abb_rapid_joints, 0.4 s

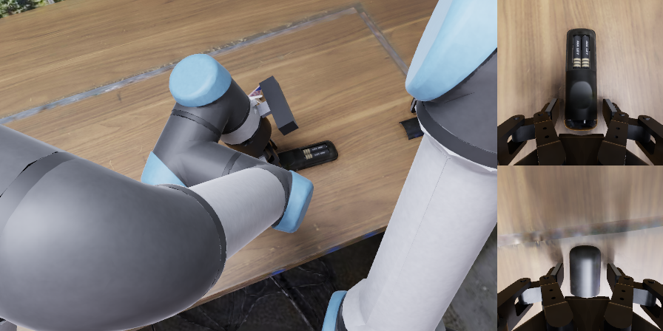R joints -223 -72 122 -141 -90 52, 445 -486 25, 1 0 -100, -99 10 -1, 52. L joints -229 -56 107 -158 -108 44, 472 -197 24, -5 -42 -91, -100 10 1, 53. Camera 2 58 879, 48 -21 -85, -40 -92 0
T_ROB_R: MoveAbsJ [-223.3,-71.9,122.1,-140.7,-89.9,52.3], vmax, fine, tool0;
T_ROB_R: g_MoveTo 52.4;
T_ROB_L: MoveAbsJ [-228.5,-56.5,107.2,-158.1,-107.9,44.3], vmax, fine, tool0;
T_ROB_L: g_MoveTo 52.9;

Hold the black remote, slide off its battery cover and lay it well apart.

T_ROB_R: MoveAbsJ [-223.3,-74.9,121.1,-136.5,-89.9,52.3], vmax, fine, tool0;
T_ROB_R: g_MoveTo 85.0;
T_ROB_L: MoveAbsJ [-227.8,-59.6,107.6,-155.1,-108.1,45.1], vmax, fine, tool0;
T_ROB_L: g_MoveTo 85.0;
